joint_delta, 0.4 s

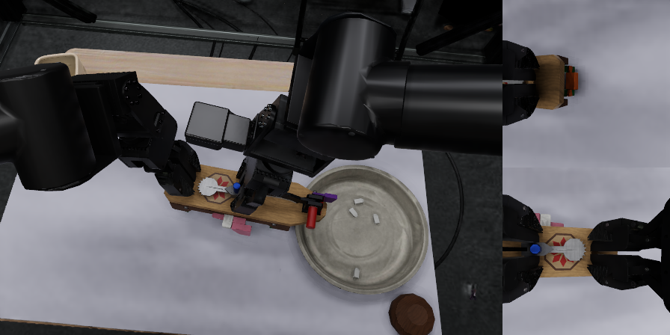R joints -111 -19 110 -102 -95 53 7, 396 56 121, 3 33 -94, 99 -11 -1, 18. L joints -106 55 -109 -119 -139 -45 50, 411 146 121, -4 -31 -95, 99 -13 0, 4. Camera 155 21 759, 41 3 -91, 7 -100 0

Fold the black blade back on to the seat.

R504498501497502498497516 L502499497501499498499501
